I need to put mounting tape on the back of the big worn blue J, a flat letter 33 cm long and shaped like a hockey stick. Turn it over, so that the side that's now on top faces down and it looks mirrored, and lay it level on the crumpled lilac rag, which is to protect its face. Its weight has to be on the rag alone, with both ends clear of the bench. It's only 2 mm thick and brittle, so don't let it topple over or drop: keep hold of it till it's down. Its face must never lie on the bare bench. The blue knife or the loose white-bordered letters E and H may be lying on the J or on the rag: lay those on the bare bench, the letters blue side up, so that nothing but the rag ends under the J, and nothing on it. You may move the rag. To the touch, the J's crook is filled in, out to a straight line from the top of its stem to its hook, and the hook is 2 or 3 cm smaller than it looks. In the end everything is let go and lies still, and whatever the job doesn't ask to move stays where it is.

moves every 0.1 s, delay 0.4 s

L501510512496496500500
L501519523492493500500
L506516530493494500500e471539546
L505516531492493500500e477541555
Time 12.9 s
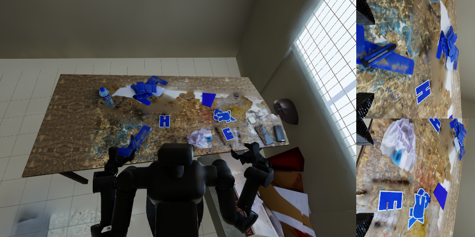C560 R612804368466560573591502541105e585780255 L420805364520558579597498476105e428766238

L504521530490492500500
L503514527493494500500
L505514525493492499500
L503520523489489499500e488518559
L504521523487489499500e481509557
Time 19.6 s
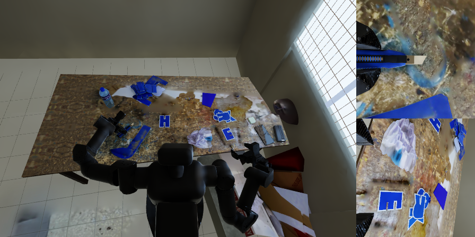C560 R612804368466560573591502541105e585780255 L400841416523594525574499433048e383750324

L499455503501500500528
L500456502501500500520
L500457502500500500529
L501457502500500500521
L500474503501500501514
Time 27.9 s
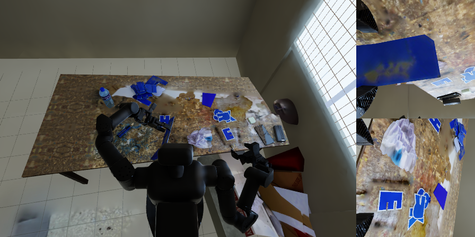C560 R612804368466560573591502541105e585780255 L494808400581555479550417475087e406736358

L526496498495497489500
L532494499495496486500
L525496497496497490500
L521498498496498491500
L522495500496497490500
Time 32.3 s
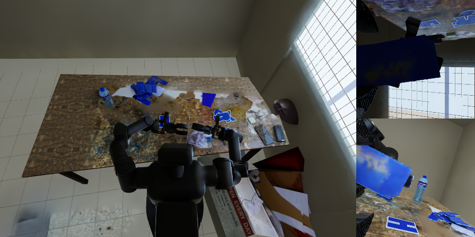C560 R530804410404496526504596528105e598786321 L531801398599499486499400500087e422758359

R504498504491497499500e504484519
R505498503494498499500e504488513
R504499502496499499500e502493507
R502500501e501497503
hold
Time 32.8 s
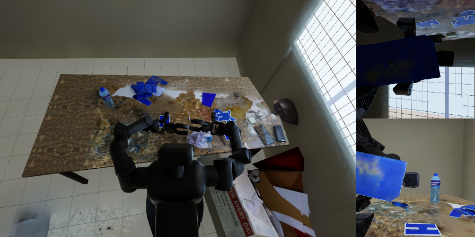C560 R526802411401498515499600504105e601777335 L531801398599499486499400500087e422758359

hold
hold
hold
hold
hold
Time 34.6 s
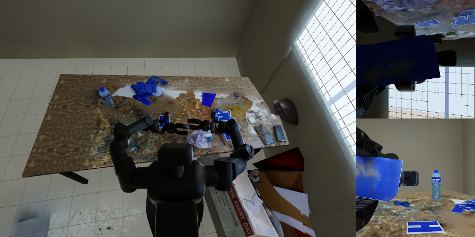C560 R526802412401500514500600499071e603772339 L531801398599499486499400500087e422758359

hold
L499500500500500500518
L499500500500500500518
L497500501500500500515
L496499500500500500508
R505503503500501496490e508491502 L494499501
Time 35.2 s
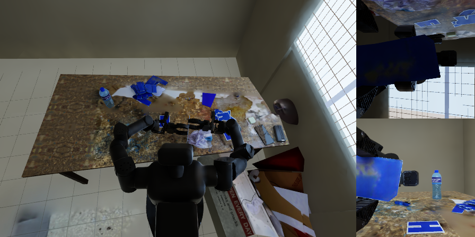C560 R526802412401500513500600499071e603772339 L531801398599499486499400500089e422758359

R509507506499501492490e510487504 L494498501
R514510507498500489490 L493498501
R512508507498500490490 L493499501
R513507509499501490490 L493499501
R513507508498501490490 L493498500
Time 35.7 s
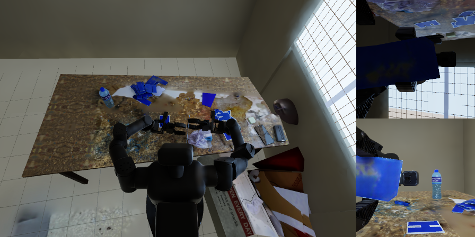C560 R527803413401505514505600499071e605770340 L529801398599499486499400500105e421758359

R513507508498501490490e508484507 L492498501
R512506508499501490490e508484506 L493498500
R514510507498500488490 L494498500
R512508507498500489490 L493498500
R513506509498501489490 L493498500
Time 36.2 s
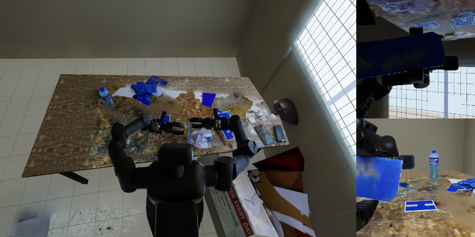C560 R532806416403521514520598496071e607766342 L526801399599499487499400500105e419757358

R510505506499501492490 L494499501
R512506507499501491490 L495499500
R513508507498501489490e504484507 L494499501
R513506508498501488490e504482509 L492498501
R512508505499500490490 L494498501
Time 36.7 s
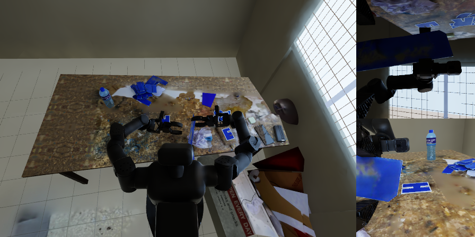C560 R537810420409539513538592493071e608760346 L522800399599499487499400500105e418756358

R510506505499500491490 L494499501
R512507507498501489490 L494499500
R511506508498500488490 L493499501
R508504506498500492490 L495499501
R507503506498501492490 L495499501
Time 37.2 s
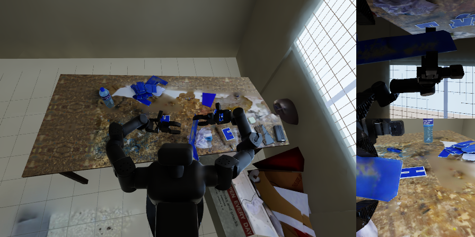C560 R543814423418557512556582490071e609754349 L519800399599499486499400500105e416755358

R511507506498501488490e500488506 L494498501
R511507507498500487490e499487508 L493498501
R513507506498500486490 L493498501
R512506507498501487490 L493499500
R509505506498501489490 L494499500
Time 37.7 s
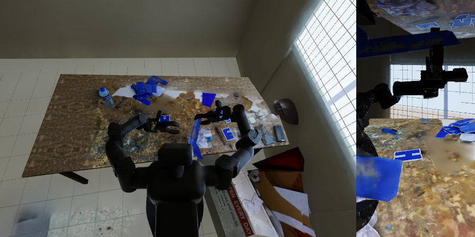C560 R547817426430571511569571486071e607751352 L517799400599499486499400500105e415755357

R505503505499500493490 L496499500
R506504504499500493490 L497499500
R508505504498501490490 L496499500
R507504505499501490490 L495499501
R506503504499500491490 L496499501
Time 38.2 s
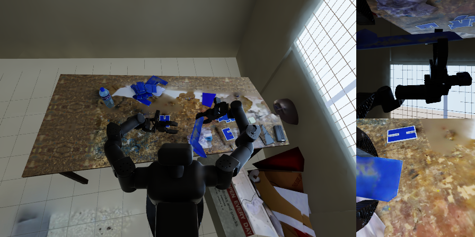C560 R552819429446584508582555485071e605747356 L514799400599499487499400500105e414754357

R504502502499500495490 L497499501
R503501503499500495490 L497499500
R506503503499501493490 L497499500
R504502504499501493490 L497499500
R504503502499500493490 L498499500
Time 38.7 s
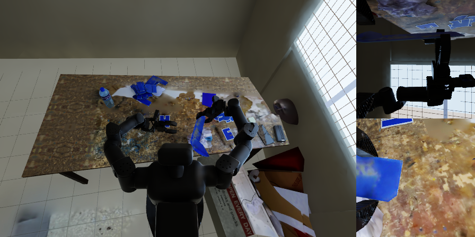C560 R555821430458591507589542483071e603746358 L512799400599499486499400499105e414753357

R504502503499500494490 L498499500
R504501502499500495490 L498499500
R504501502499501494490 L497499500
R504502503499501493490 L497499500
R503502502499500493490 L498499500
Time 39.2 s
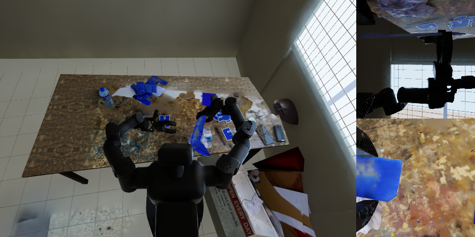C560 R557822431469595505593531482071e601745360 L511798400599499486499400499105e413753357

R504502502498500493490 L498499500
R505502502498501493490 L497500500
R503501502499501494490 L498500500
R504502502499501492490 L498499500
R504502502498500489490 L498499500
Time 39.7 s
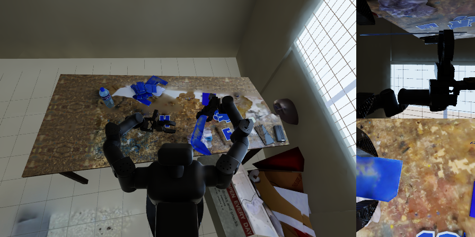C560 R559823432480598503596520482071e598744362 L510798401599499486499400499105e413753357

R502502502498500487490 L497499500
R502501502499500492490
R500500500
R502500500
R502500500
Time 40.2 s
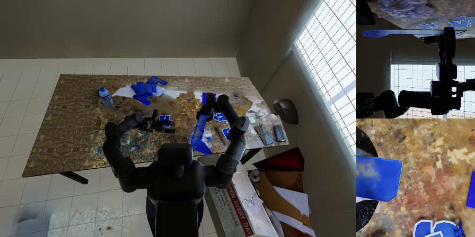C560 R561824433499600501598501480071e593743365 L509798401599499486499400499105e412753357

R503500500
R502500500
R502500500
hold
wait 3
R500506500
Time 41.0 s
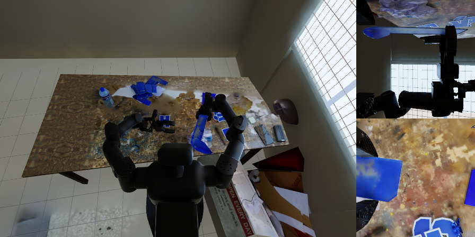C560 R561824433500600500598500481071e591743366 L509798401599499486499400500105e412753357

R500512500
R499516499
R498516498
R498515499
R498516499
R498516499
R498516498
R498516498
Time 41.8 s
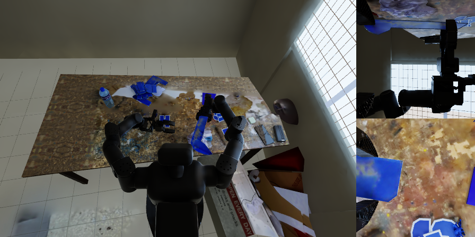C560 R561830434501600501598499480071e589745366 L509798401599499486499400500105e412753357

R498516498
R498513499
R498510499
R498504499500500500528
R498501499500500500528
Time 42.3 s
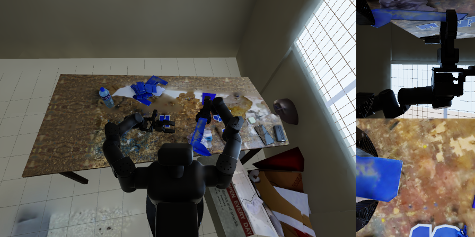C560 R561838434501600501598499480071e586747367 L509798401599499486499400500105e412753357

R498499499500500501524
R499497499500500501511
R500492499
R499488500
R499486501
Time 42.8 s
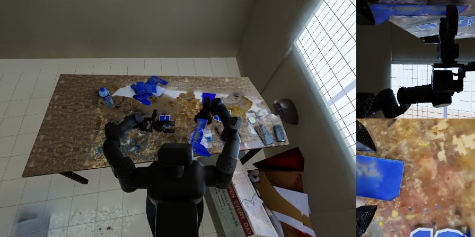C560 R561840434500600501598500480096e585747367 L509798401599499486499400500105e412753357

R499484501
R499484501
R499485501
R499485501
R499484501
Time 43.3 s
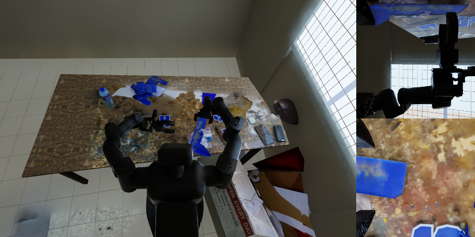C560 R561835433500600500598500480099e588746366 L509798401599499486499400500105e412753357

R499489502
R499495502
hold
hold
hold
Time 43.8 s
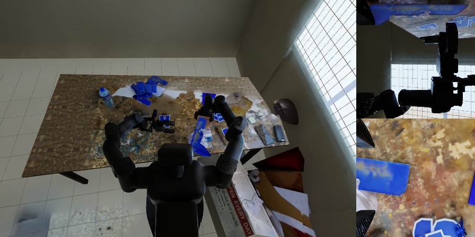C560 R561828433500600500598500480099e590744366 L509798401599499486499400500105e412753357

hold
hold
hold
hold
hold
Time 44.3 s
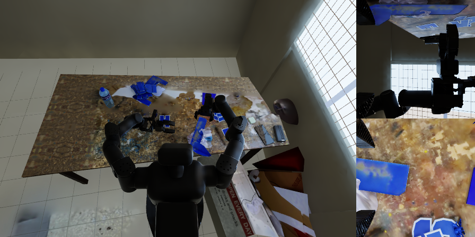C560 R561827433500600500598500480099e591744366 L509798401599499486499400500105e412753357

hold
hold
hold
hold
hold
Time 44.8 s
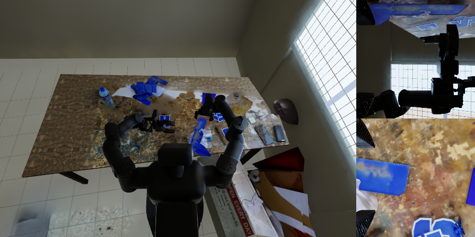C560 R561827433500600501598500480099e591744366 L509798401599499486499400500105e412753357

done
